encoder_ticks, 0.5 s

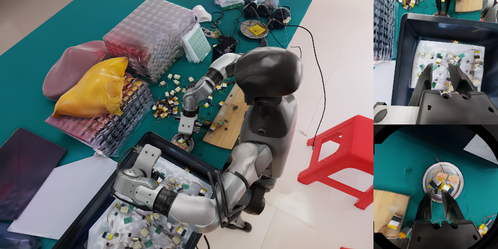R joints -79 -36 73 -5 30 43 45, 237 18 29, -10 45 -89, 98 21 0, 17. L joints -75 92 -63 13 -37 0 -87, 258 231 149, -3 -50 -86, -100 4 0, 30. Camera 62 418 867, 20 -47 -86, -92 -40 0
1150,1642,2878,1996,2389,2537,2564,17,1189,3094,1333,2197,1626,2043,1062,30

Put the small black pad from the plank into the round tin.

1113,1600,2852,1941,2425,2580,2586,30,1189,3094,1333,2197,1626,2043,1062,30
